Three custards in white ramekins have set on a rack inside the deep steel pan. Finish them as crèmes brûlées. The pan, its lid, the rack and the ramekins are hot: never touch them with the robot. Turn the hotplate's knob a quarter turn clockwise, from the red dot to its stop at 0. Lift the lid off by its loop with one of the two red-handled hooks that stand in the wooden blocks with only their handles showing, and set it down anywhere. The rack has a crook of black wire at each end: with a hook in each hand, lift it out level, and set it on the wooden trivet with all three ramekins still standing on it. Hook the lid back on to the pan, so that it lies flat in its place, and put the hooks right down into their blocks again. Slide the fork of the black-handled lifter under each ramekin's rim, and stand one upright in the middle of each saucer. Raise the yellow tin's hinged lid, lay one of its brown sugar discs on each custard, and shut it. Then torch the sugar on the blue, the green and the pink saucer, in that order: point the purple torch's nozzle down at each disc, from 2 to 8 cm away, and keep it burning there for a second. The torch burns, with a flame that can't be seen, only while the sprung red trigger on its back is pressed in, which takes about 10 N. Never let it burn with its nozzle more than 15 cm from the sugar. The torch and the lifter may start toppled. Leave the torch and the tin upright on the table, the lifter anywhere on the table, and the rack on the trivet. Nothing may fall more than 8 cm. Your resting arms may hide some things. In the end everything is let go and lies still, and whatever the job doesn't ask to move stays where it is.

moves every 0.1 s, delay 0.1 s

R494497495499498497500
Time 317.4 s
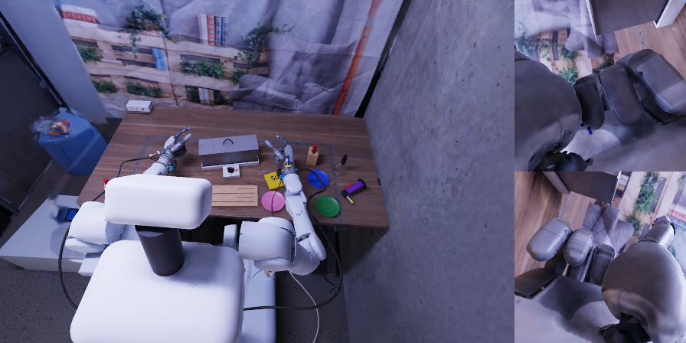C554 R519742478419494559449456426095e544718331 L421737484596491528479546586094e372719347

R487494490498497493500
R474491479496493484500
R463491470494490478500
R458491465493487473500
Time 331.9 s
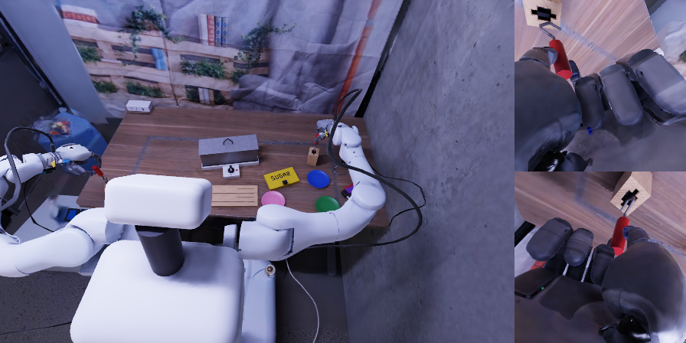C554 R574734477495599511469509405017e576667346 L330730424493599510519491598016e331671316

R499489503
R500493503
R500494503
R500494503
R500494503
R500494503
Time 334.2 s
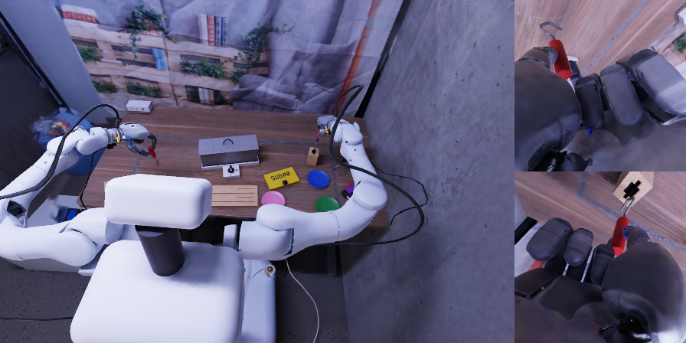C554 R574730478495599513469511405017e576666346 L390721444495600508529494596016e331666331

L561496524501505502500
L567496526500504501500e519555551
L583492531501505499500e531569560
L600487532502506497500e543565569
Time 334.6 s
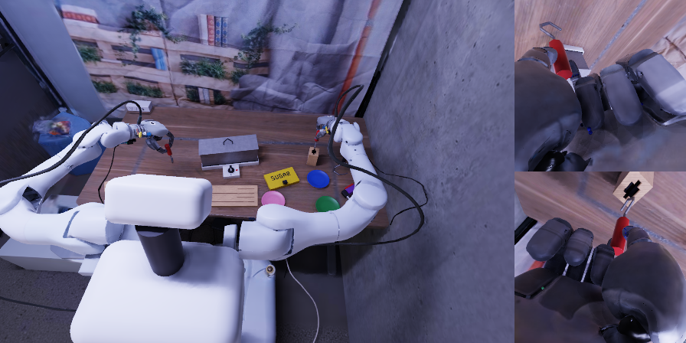C554 R574730478495599513469511405017e576666346 L405724451491599505531498595016e334669346

L603483531502507497500
L592484526502506497500
L575489525501503498500
L571494521500503498500
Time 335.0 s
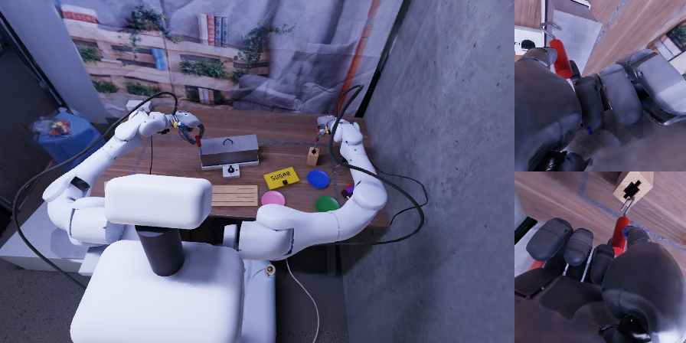C554 R574730478495599513469511405017e576666346 L438722462492599507536496593016e351687368

L569495520500504499500
L552496514500503499500
L537495510
L518497505
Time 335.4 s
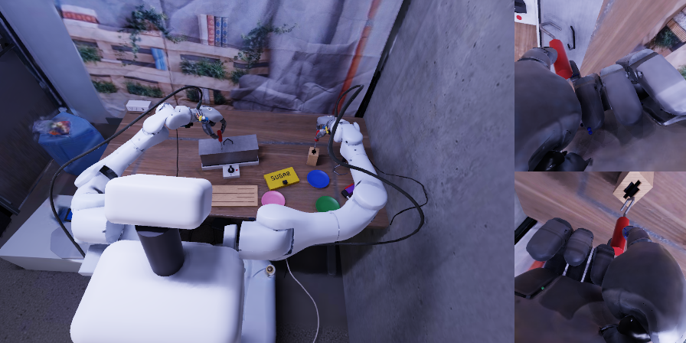C554 R574730478495599513469511405017e576666346 L460721468494600507539496592016e366690380

L508498502
L502499500
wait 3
L504501504
L506503507
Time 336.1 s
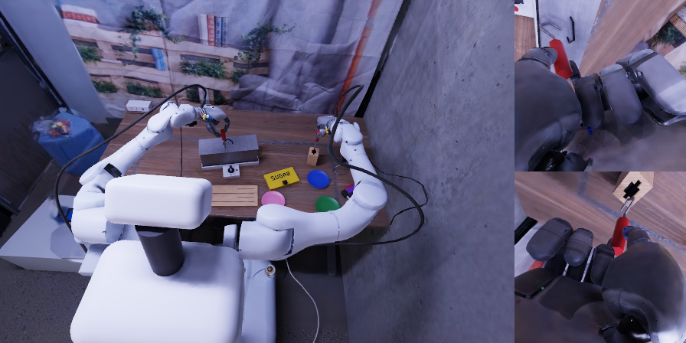C554 R574730478495599513469511405017e576666346 L463721470494600507539496592016e369690383

L506503513
L505502517500499500500
L502498518
L501495516
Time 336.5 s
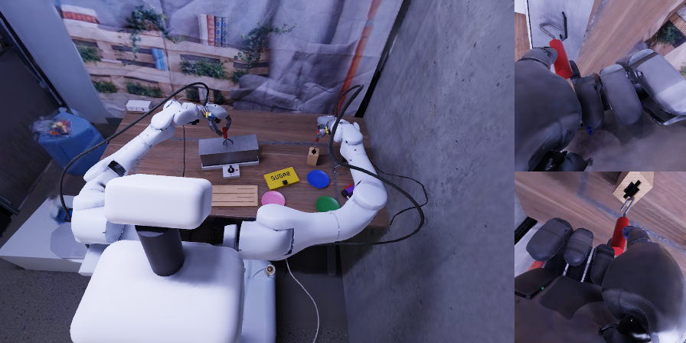C554 R574730478495599513469511405017e576666346 L464722475494600507538496592016e372689385

L500490512
L499485510
L501483505
L501481503
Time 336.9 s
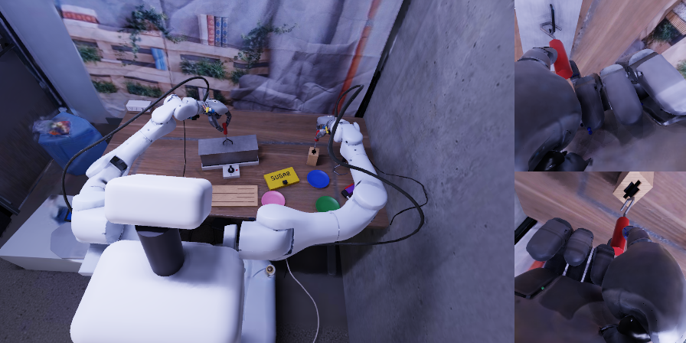C554 R574730478495599513469511405017e576666346 L464719479494600507538496592016e374686387

L501478502
L501475502
L501476502
L502479502
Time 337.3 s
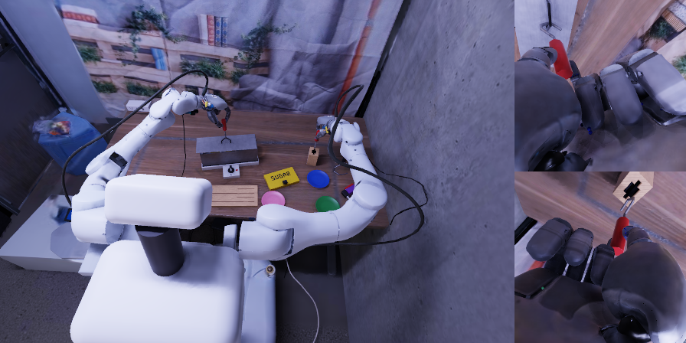C554 R574730478495599513469511405017e576666346 L463713479493600506538497592016e374684389

L502487501
L502492501
L502495501
L501496501
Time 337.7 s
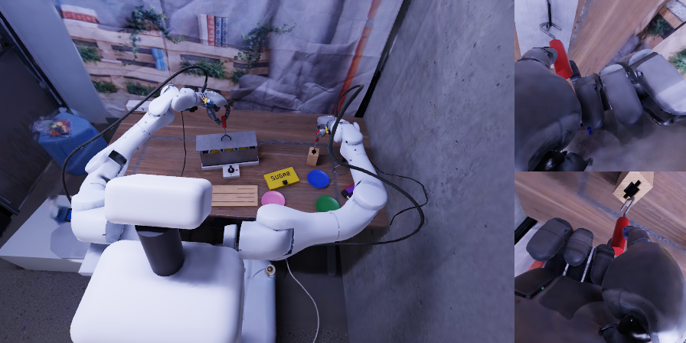C554 R574730478495599513469511405017e576666346 L464710479493600506538497592016e374683390

L501496501
L501496501
L501496501
L501496501
L501497501
L501498500
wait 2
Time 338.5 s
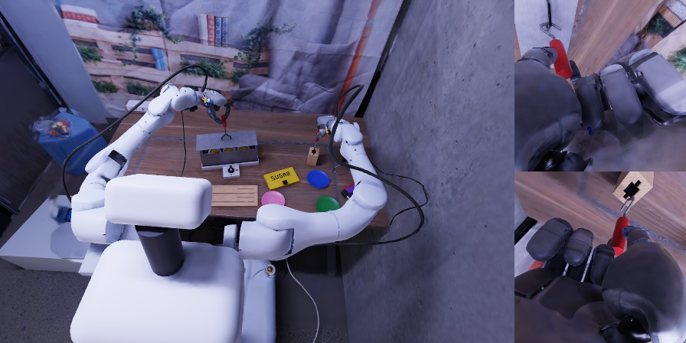C554 R574730478495599513469511405017e576666346 L464709479494600507538496592016e374682390

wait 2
L494500499
L488500497
L470501494
L457502491
L445503491
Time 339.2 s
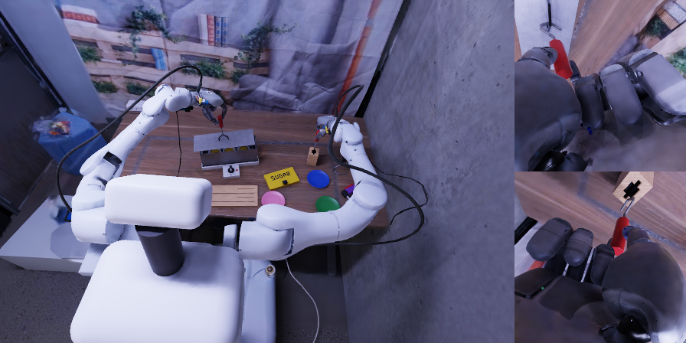C554 R574730478495599513469511405017e576666346 L458708477495600507539496592016e369683387

L443503490
L442503489
L442503488
L441504488
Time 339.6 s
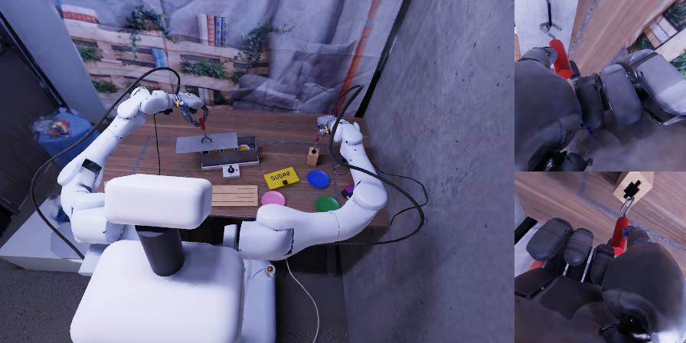C554 R574730478495599513469511405017e576666346 L437708473495600507539495592016e356681378

L441504488
L441504488
L441504489
L440504489
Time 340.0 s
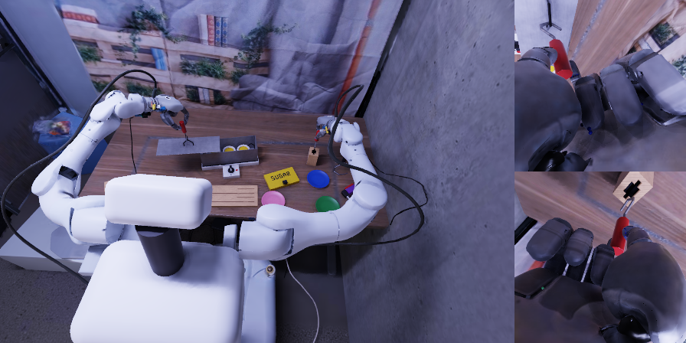C554 R574730478495599513469511405017e576666346 L417708468495600508540495592016e344677367

L440504488
L440505488
L441505488
L451515490e494500483
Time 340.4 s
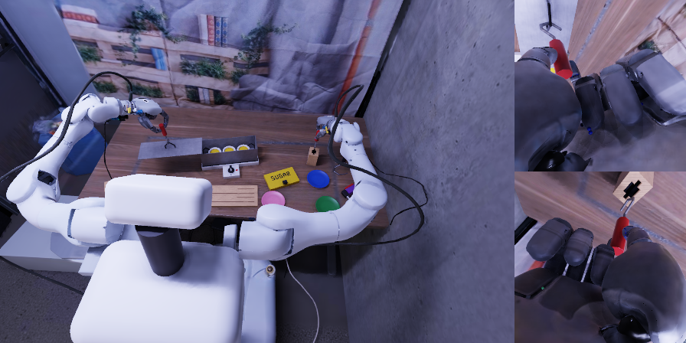C554 R574730478495599513469511405017e576666346 L396708464495600508539495592016e337671357

L461524492e498511488
L481541493
L492552496
L499557495
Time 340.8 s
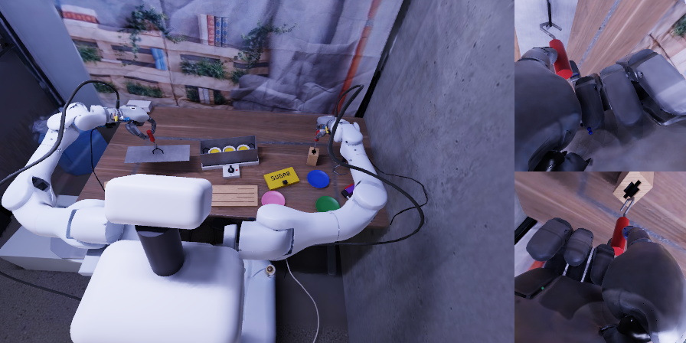C554 R574730478495599513469511405017e576666346 L383718462493599509538494592016e336673353

L501557495e509528498
L501544496e508523499
L503530497
L501513499
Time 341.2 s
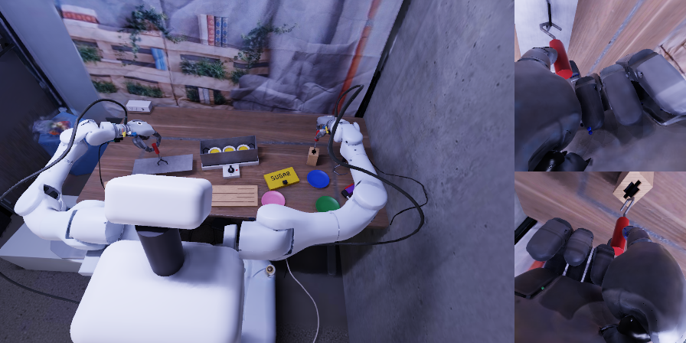C554 R574730478495599513469511405017e576666346 L383736461493600508538496592016e339681352

L500507498
L500503498
L500503498
L500502498
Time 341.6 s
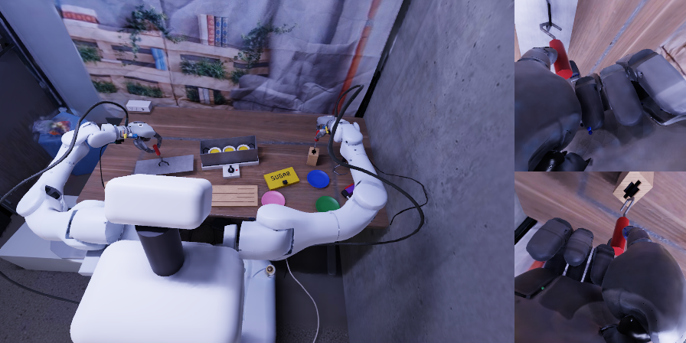C554 R574730478495599513469511405017e576666346 L383738461494600507538495592016e339682352

L500502498
L500502498
L499502499
L499502499
hold
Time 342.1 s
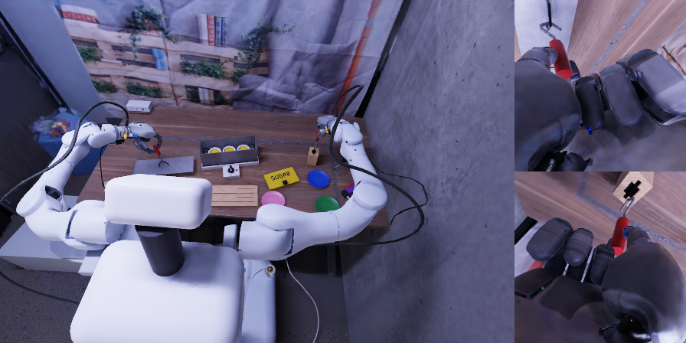C554 R574730478495599513469511405017e576666346 L383738461494600507538496592016e339682352

L500506499
L500511499
L500516498
L500518497
